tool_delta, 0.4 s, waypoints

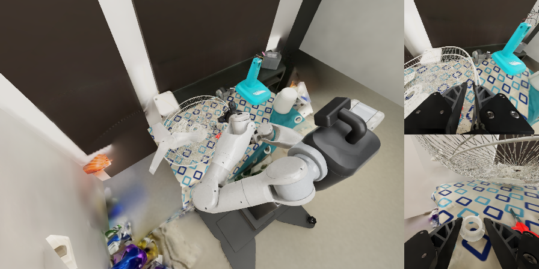R 133 957 520, -89 43 -17, -20 -1 98, 41. L 141 775 636, -7 61 79, 97 -13 19, 11. Camera 996, 0 84 54, 100 0 0

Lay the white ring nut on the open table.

R442585374492500504459 L500500500500500500489
